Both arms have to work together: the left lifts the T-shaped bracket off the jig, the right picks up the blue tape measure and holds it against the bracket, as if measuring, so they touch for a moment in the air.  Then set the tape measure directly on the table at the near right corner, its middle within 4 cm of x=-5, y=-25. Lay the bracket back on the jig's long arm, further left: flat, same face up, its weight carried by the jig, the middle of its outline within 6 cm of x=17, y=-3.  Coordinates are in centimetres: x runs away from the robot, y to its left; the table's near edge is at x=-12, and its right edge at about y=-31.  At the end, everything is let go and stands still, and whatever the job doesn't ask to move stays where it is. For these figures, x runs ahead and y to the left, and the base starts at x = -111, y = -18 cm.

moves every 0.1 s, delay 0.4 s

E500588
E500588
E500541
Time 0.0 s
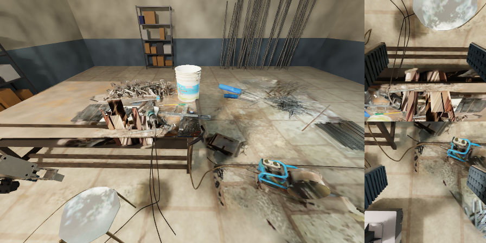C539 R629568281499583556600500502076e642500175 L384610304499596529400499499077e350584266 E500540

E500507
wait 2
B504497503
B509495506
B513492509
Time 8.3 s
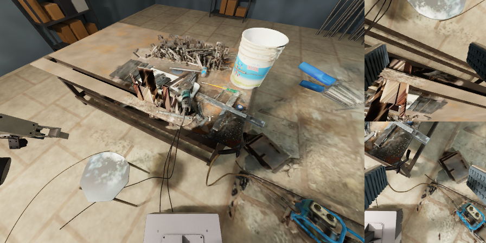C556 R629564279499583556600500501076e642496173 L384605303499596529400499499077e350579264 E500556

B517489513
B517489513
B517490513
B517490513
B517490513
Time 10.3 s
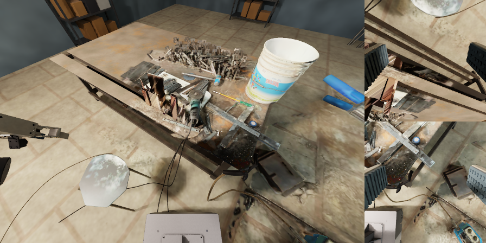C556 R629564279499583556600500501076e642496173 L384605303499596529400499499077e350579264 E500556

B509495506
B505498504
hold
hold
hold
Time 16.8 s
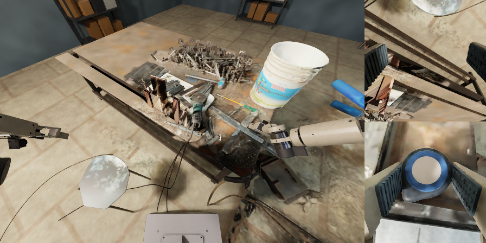C556 R616673351532582547583500444046e626560285 L384605302499596529400499499077e350579264 E500556

R500487500
R500487500
R500486501
R500487501
R499488498
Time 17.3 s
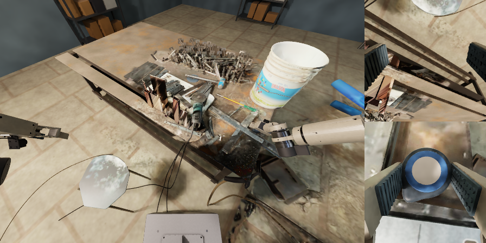C556 R616670350532582547583500444046e626558285 L384605302499596529400499499077e350579264 E500556

R498487496
R497487496
R497488497
R498492498
R498491497
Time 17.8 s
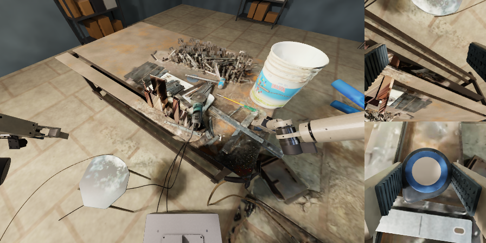C556 R616663350532582547583500444046e628552285 L384605302499596529400499499077e350579264 E500556

R498488496
R497487496
R497488496
R499492498
R500497500
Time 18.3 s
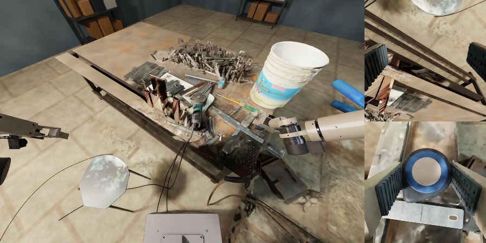C556 R614657348532582547583500444046e629548284 L384605302499596529400499499077e350579264 E500556

hold
hold
hold
B502500494
B503499488
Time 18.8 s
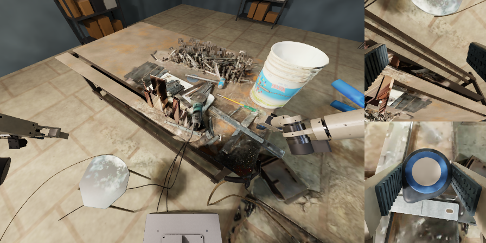C556 R613653346532582547583500444046e630544283 L384605302499596529400499499077e351579265 E500556

B503499483
B504499482
B504499479
B504499479
B504499479
B505500479
B505500478
B505500478
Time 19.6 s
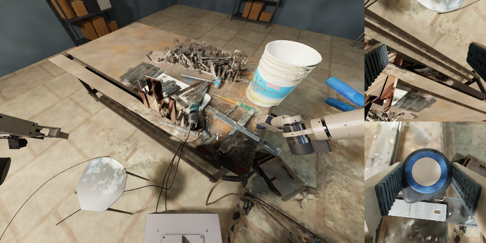C556 R613653346532582547583500444046e629544284 L384605302499596529400499499077e350579264 E500556

B504499479
B504499479
B504499479
B504499478
B504500478
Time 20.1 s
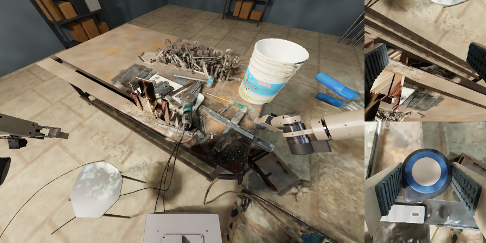C556 R613653346532582547583500444046e629544284 L384605302499596529400499499077e350579264 E500556

B504500479
B504500479
B505499479
B505499479
B505499478
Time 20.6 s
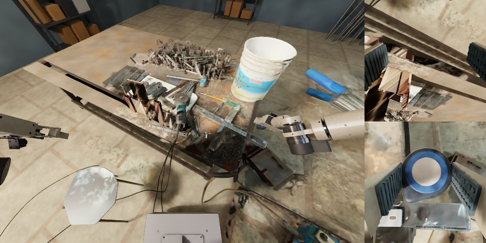C556 R613653346532582547583500444046e629544284 L384605302499596529400499499077e350579264 E500556

B504500478
B504500478
B504500479
B504500479
B504499479
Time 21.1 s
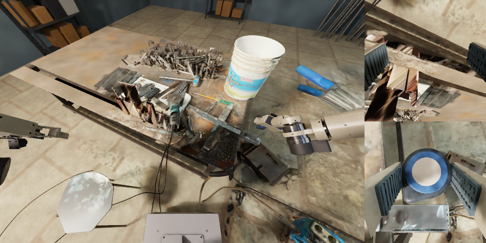C556 R613653346532582547583500444046e629544284 L384605302499596529400499499077e350579264 E500556

B504499479
B504499478
B504500478
B504500478
B505500479
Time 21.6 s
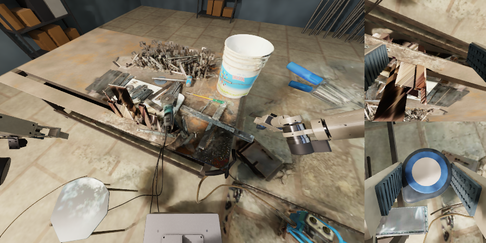C556 R613653346532582547583500444046e629544284 L384605302499596529400499499077e350579264 E500556

B505500479
B505499479
B504499479
B504500479
B504500478
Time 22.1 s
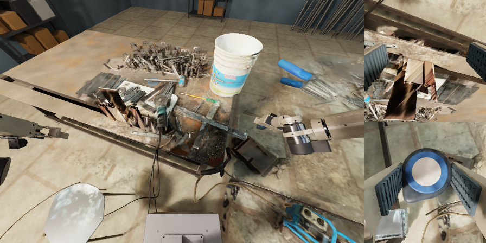C556 R613653346532582547583500444046e629544284 L384605302499596529400499499077e350579264 E500556

B504500479
B504500479
B504499478
B504500479
B504500479
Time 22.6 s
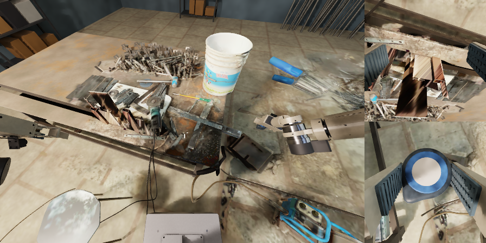C556 R613653346532582547583500444046e629544284 L384605302499596529400499499077e350579264 E500556

B504500479
B504500478
B505500479
B505500479
B505500479
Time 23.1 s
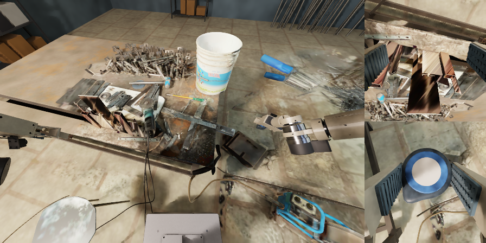C556 R613653346532582547583500444046e629544284 L384605302499596529400499499077e350579264 E500556

B504500479
B504500478
B504500478
B504499478
B504499479
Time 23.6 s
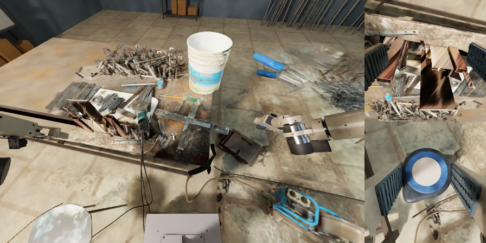C556 R613653346532582547583500444046e629544284 L384605302499596529400499499077e350579264 E500556

B504500479
B504499479
B504499479
B504499478
B504499479
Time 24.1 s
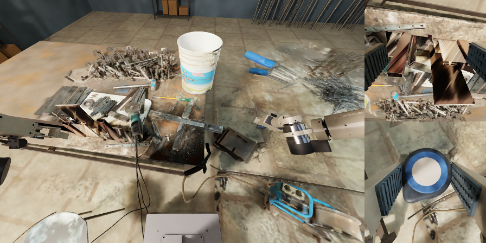C556 R614653346532582547583500444046e629544284 L384605302499596529400499499077e350579264 E500556

B504499479
B504499478
B504499479
B504499479
B504499479
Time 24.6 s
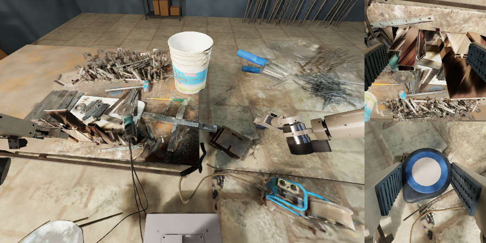C556 R614653346532582547583500444046e629544284 L384605302499596529400499499077e350579264 E500556

B504499479
B504499478
B504499478
B504498478
B504498479
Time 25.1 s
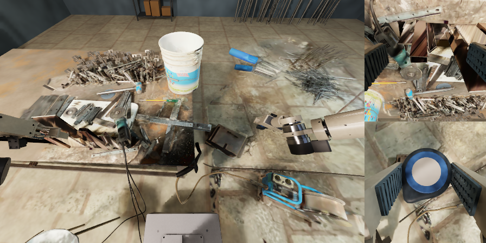C556 R614653346532582547583500444046e629544284 L384605302499596529400499499077e350579264 E500556

B504498479
B504499479
B504499479
B504499479
B504499479
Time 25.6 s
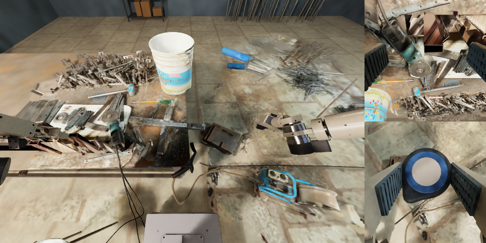C556 R614653346532582547583500444046e629544284 L384605302499596529400499499077e350579264 E500556

B504499478
B504499478
B504499478
B504498479
B504498479
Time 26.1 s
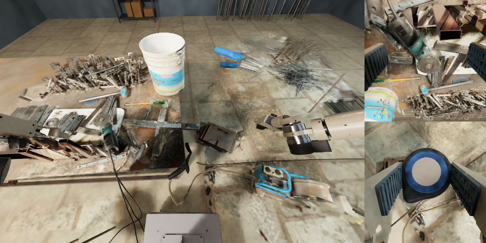C556 R614653346532582547583500444046e629544284 L384605302499596529400499499077e350579264 E500556

B505498479
B505499479
B505499479
B504499478
B504499478
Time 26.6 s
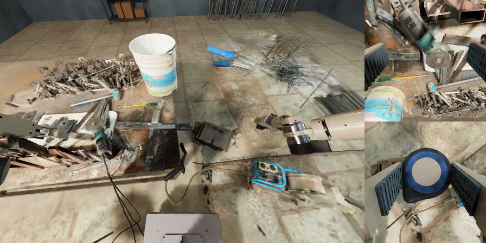C556 R614653346532582547583500444046e629544284 L384605302499596529400499499077e350579264 E500556

B504499478
B504499478
B504499479
B504499479
B504499479
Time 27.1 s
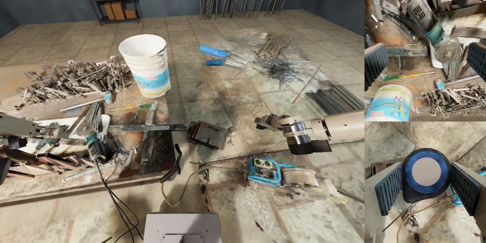C556 R614653346532582547583500444046e629544284 L384605302499596529400499499077e350579264 E500556

B503499484
B503499490
B502499494
hold
hold
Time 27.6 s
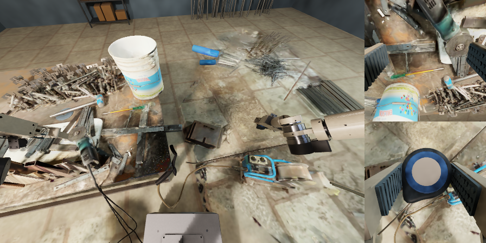C556 R614653346532582547583500444046e629544284 L384605302499596529400499499077e350579264 E500556

hold
hold
L501500500e500500500
L503501500499499499500e501500501
L505503501498497498500e502499501
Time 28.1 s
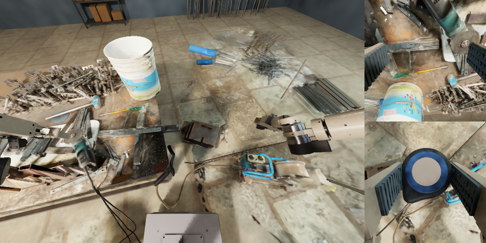C556 R614653346532582547583500444046e629544284 L384605302499596529400499499077e351579264 E500556

L508505501498495498500e502499502
L511506501497494498500e504498503
L513506501496493497500e505498504
L515508501496491497500e505498504
L517510501496490496500e505498504
L518510500495489496500e506498505
L519511500494487497500e508496506
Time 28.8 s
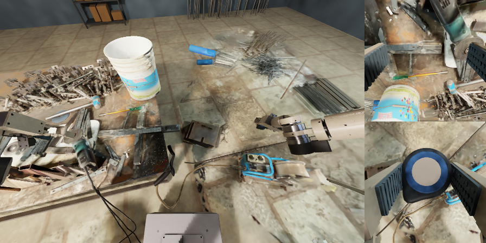C556 R614653346532582547583500444046e629544284 L388608303500597524400503491077e352579266 E500556

L520513501493486497500e508496506
L521514500493485496500e509497506
L522514499493483497500e509497506
L522515499492481498500e511495507
L522516500492480498500e511495507
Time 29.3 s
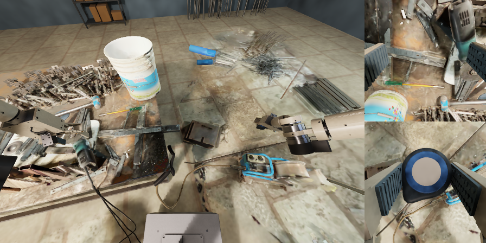C556 R614653346532582547583500444046e629544284 L398614303503599515406508468077e356577268 E500556

L522517499492479499500e511496507
L521518499493477500500e512495507
L521518500493477500500e512495507
L520518500492476501500e513495507
L518519501493474502500e514495507
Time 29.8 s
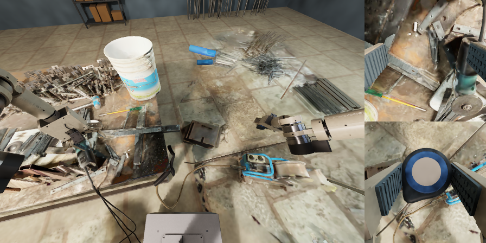C556 R614653346532582547583500444046e629544284 L411622303506600501425505434077e361575272 E500556

L517520502494474503500e513495506
L516520503494473503500e514495506
L515519505495472504500e514495506
L513519506496472505500e515495506
L511520507497472504500e513496505
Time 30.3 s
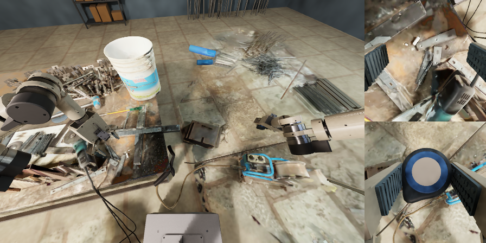C556 R614653346532582547583500444046e629544284 L422633303506599490465493406077e368572276 E500556

L510520508497472504500e513495504
L508519510498472505500e515495505
L506518513499472506500e515496504
L505517514499472505500e515496504
L504516515501472505500e513496503
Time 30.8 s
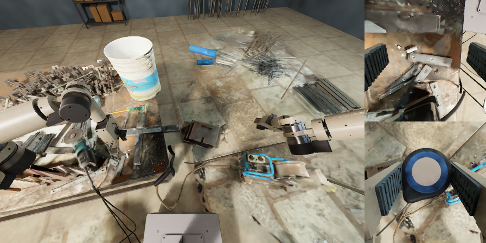C556 R614653346532582547583500444046e629544284 L430644307506599485521484404077e376570279 E500556

L501515516502473505500e512496503
L500513517502475504500e512496502
L499512518502476504500e513496502
L499511519503477504500e512497502
L498509519504478503500e510497501
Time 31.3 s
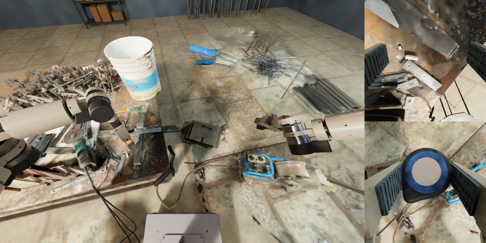C556 R614653346532582547583500444046e629544284 L433654314505599487571488431077e383568281 E500556

L497507519504479502500e508497501
L496506519504481502500e509497501
L497505518504482502500e509498501
L497503517504484502500e508498501
L497502515504487501500e506498500
